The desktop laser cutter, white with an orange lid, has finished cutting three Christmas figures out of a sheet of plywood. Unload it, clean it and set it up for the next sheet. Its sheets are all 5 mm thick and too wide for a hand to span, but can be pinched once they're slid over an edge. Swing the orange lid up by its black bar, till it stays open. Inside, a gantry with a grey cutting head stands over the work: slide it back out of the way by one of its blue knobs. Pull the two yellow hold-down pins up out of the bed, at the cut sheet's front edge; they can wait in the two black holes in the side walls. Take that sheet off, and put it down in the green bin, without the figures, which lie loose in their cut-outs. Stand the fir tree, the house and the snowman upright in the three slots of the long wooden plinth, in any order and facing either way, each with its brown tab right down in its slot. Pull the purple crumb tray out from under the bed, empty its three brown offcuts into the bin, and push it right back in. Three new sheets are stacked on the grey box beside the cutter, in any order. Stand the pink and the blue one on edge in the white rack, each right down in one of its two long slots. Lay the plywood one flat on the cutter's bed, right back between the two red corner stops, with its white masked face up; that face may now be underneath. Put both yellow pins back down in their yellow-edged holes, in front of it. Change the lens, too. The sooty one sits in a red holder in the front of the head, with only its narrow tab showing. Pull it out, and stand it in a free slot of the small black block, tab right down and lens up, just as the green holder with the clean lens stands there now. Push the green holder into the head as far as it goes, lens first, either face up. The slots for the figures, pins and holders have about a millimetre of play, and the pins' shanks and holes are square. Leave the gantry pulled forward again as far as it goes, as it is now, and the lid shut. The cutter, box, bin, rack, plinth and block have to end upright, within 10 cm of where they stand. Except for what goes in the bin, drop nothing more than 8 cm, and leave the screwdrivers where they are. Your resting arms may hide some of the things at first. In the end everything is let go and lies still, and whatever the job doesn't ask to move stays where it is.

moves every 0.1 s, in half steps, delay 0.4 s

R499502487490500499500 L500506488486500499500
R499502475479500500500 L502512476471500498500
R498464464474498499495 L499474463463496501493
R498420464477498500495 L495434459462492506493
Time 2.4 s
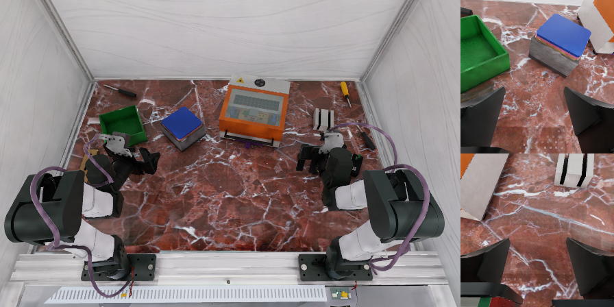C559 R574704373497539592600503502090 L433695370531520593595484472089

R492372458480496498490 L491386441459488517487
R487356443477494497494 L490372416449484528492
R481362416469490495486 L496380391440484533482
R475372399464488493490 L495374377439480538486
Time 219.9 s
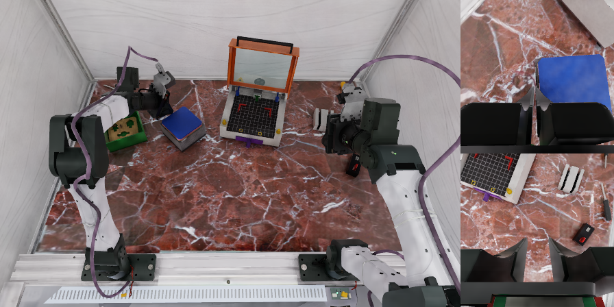C559 R571658358487562578599499517034 L452693411564557552563500422000

L498496501
L498496501
L498496501
L498496501
L498496501
L498496501
L498496501
L498496501
L498496501
L498496501
L498496501
L498496501
L498496501
L498496501
L498496501
L498496501
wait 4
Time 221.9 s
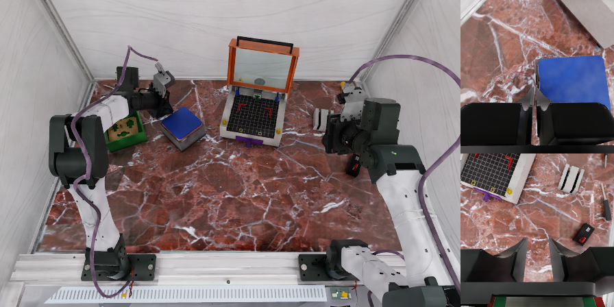C559 R571658358487562578599499517034 L452693411564557552563499423000

L498500501501500502540
L498500501501500502540
L498500501501500502540
L498502501500500500540
L498502501500500500540
L498502501500500500527
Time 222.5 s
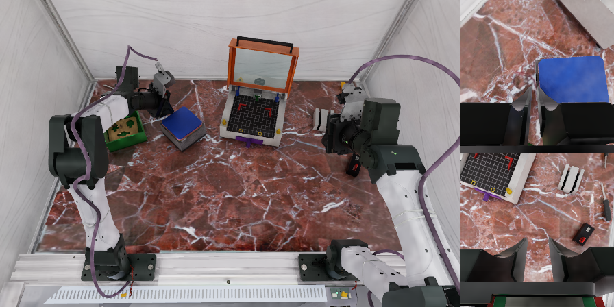C559 R571658358487562578599499517034 L452693411564557552563500423007

L500500500500502500505
hold
hold
R493496511509496492500 L503500501500500500470
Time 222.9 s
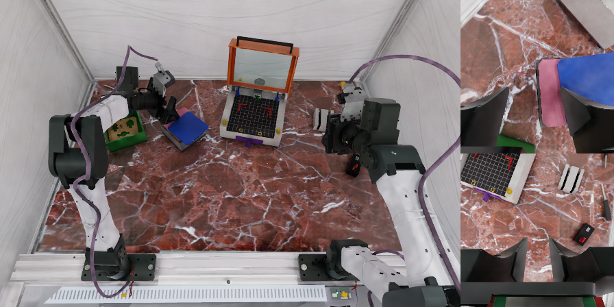C559 R571658358487562578599499517034 L452693411564557552563500423079

R485494522519492482500 L503502501500502500470
R453498535534480466506 L501500502500500500479
R429500541544470453506 L498500501
R396504547554460443510 L498488501503500501500
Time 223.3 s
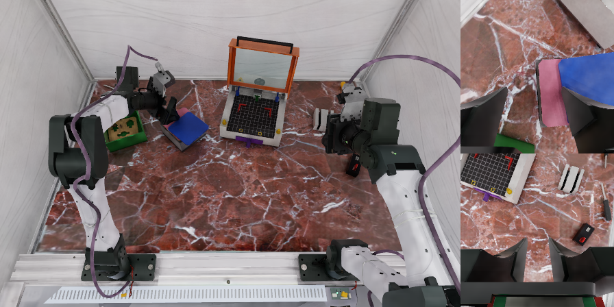C559 R570657358487562578599499517034 L452693411564557552563500423077

R381500554563456438507 L498474501505500501500
R366500556571454435511 L497452502510500501500
R358502558575454435507 L497432502514500501500
R354504555579458437512 L498430504516500500500
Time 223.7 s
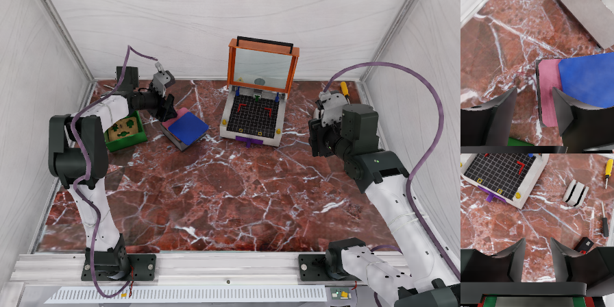C559 R560661360483554582594483531040 L452693411564557552563500423052

R350498553583458440508 L498436504514500501500
R350494549588460444511 L499462503510500501500
R347490543590462447506 L499480503
R344498538587464451509 L499490503
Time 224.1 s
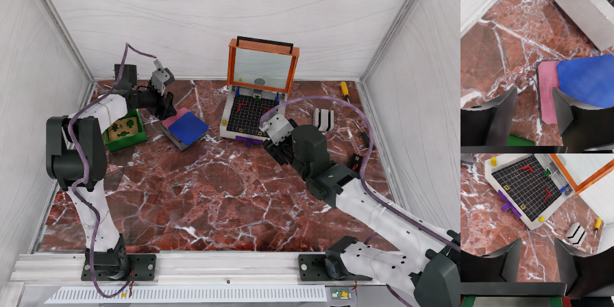C559 R536668365470540587569447548052 L451688411564555554563502423052

R342502535587464454505 L498492504
R346496537583468463505 L498492504
R350486537579470472500 L498492504
R373482533566474482500 L499490503
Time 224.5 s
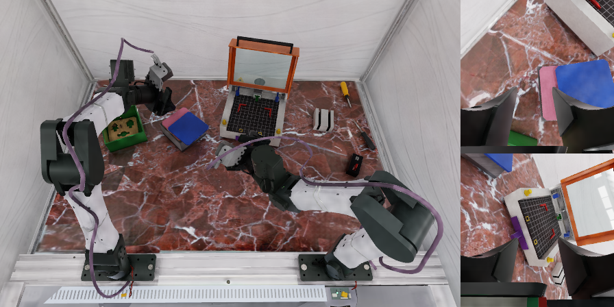C559 R513678369458526587538418543064 L451683411564553556563506423052

R392490526552478486500 L499492503
R429498525534486494500 L499492503
R455510526520492498500 L499492503
R475504517512494500500 L499494503
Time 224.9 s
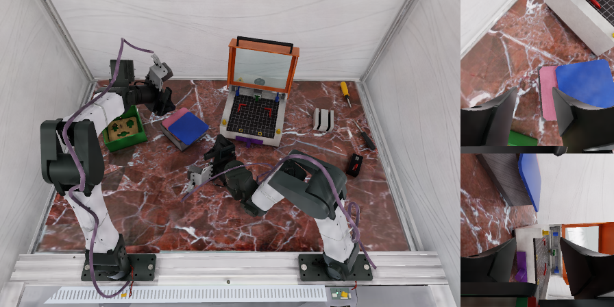C559 R488692374445512583505402517069 L451683412564553556563506423052

R484496512508496502500
R488486507506496503500
R488484507506496506500
R491486508505496504500
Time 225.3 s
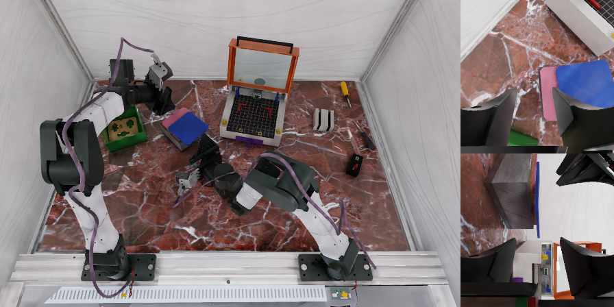C559 R478696378441503581498400503070 L451682412564552557563507423052

R490488506505496504500
R491490505
R496496505
hold
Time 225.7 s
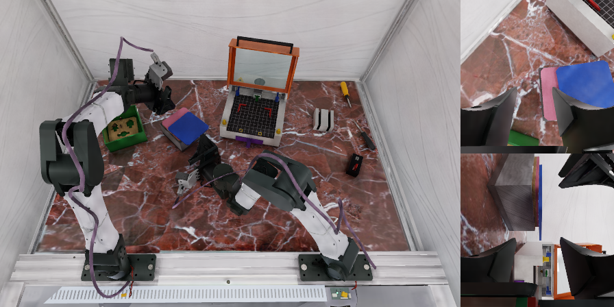C559 R477696378440503580498400502070 L451681412564552557563507423052

R502502503
R504502502
hold
hold
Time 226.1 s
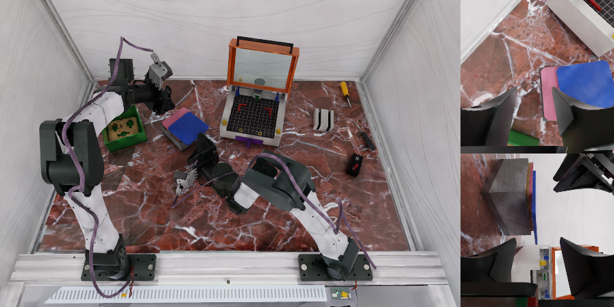C559 R476694378439500579500400500070 L451681412564552557563507423052

hold
R495504507
R489506513
R484506521499500498496
R483508522
R483512522497500495493
R483516522496500493500
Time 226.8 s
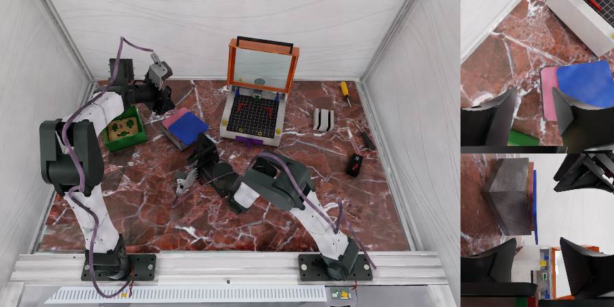C559 R475695379438499579500400499070 L451681412564552557563507423052

R482520520496500493494
R483518519494500494500
R489518513494500494500
R495518507494500494500
